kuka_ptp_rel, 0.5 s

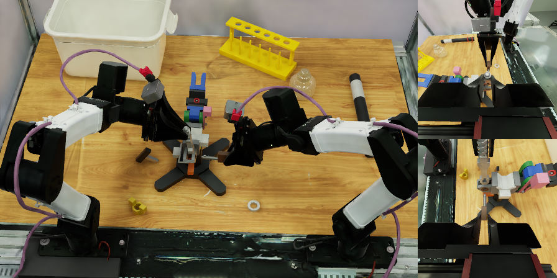R joints 41 73 33 3 -38 -24, 187 -23 119, 9 88 -47, 99 -10 0, 12. L joints -16 68 37 -7 77 37, 199 82 198, -8 -99 -13, -100 8 1, 16. Camera -668 0 1199, 64 2 -77, 3 -100 0

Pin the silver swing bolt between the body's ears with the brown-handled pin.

R: PTP_REL {A1 -0.20, A2 0.19, A3 -0.11, A4 -0.08, A5 -0.03, A6 -0.31}
R: GRIP(0.0)
L: PTP_REL {A1 0.10, A2 0.34, A3 -1.09, A4 1.14, A5 0.10, A6 0.27}
L: GRIP(0.0)
